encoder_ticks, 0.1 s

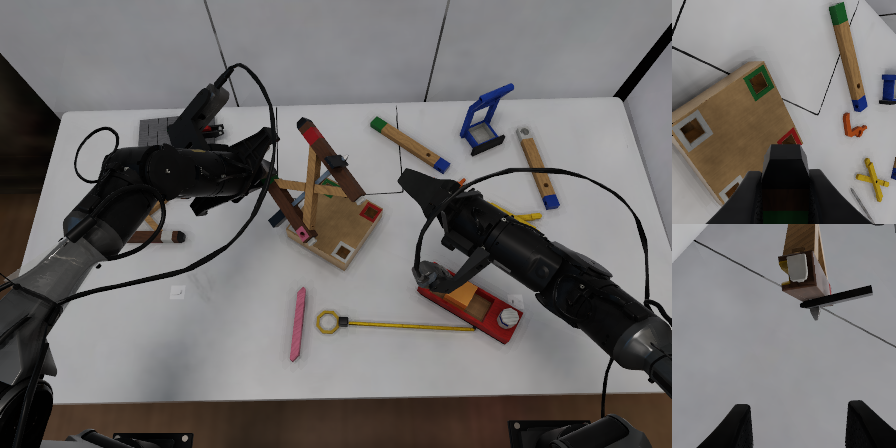R joints 21 69 -35 -50 -30 -77, 317 -95 300, 71 68 -19, -20 45 87, 40. L joints -20 90 -72 -21 41 -37, 382 113 236, 45 -45 -77, 34 -72 61, 17. Camera 1 4 861, 43 1 -90, -3 -100 -2
2286,2838,1649,1477,1706,1171,40,1823,3074,1226,1805,2511,1629,17

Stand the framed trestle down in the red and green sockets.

2304,2919,1628,1426,1603,1053,40,1819,3071,1219,1809,2509,1619,0
